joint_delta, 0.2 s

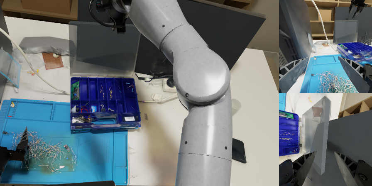R joints 17 -77 -25 -40 27 17 62, 674 -122 291, 47 4 -88, 88 9 47, 48. L joints 137 -64 -90 -135 -20 11 8, 357 183 134, 95 -18 -26, -18 -98 1, 83. Camera 1 -6 893, 52 -23 -82, -12 -97 20

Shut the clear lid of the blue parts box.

R465496495508499496470501
